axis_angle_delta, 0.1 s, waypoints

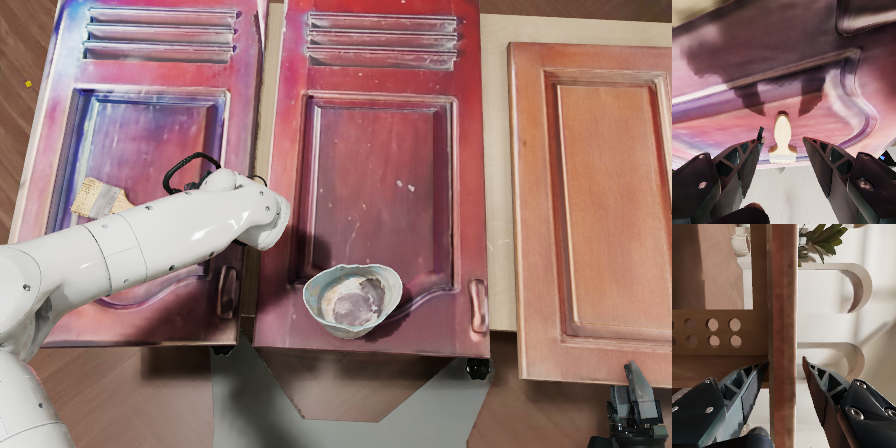R 289 -425 10, 99 15 -1, 1 0 100, 41. L 437 319 68, 11 59 -80, -98 19 1, 46. Camera 176 27 1001, 29 3 -96, 11 -99 0

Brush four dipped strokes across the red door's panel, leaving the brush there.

right position: -0.1 0.0 -0.1; rotation: 0.55 0.25 -0.79 0.4; gripper: 4.6
left position: 0.5 1.6 -2.1; rotation: 0.21 -0.30 0.93 0.6; gripper: 4.2
